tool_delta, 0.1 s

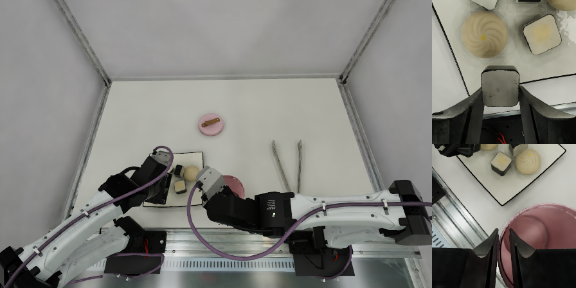R -29 671 193, -61 60 52, 64 -1 77, 11. L -216 767 248, 5 90 42, 98 4 -21, 39. Camera 846, -2 87 50, 100 3 0

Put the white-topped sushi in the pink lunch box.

R502501499499501500489 L501500499499501499480
